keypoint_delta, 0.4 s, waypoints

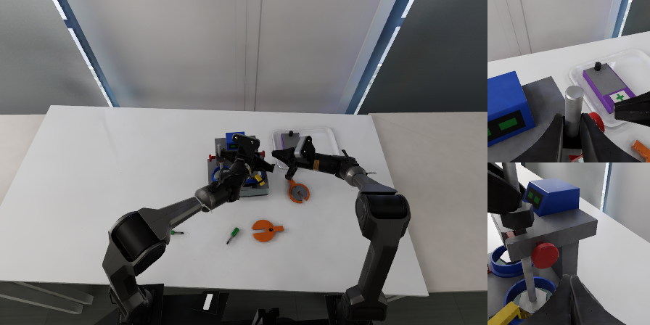R 118 796 556, -88 25 40, 41 0 91, 0. L 40 747 534, 30 46 84, 94 1 -35, 16. Camera 960, 1 84 55, 100 -1 0

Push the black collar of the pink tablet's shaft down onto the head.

R500500500500500500500500500 L500511501494510497502510494
